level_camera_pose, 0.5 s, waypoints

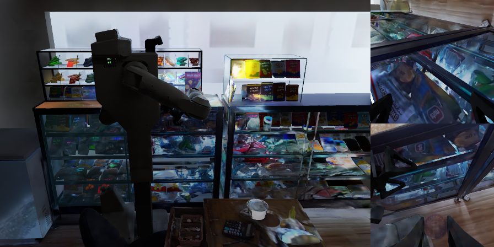R 69 601 1935, 5 72 70, 97 12 -20, 26. L 0 740 2075, 75 66 11, -65 75 -8, 89. Camera 640, 0 34 94, 100 0 0
R517650734505572570597512480026 L500685769575566511435575492089

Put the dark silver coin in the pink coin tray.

R518678691527576560582515444021
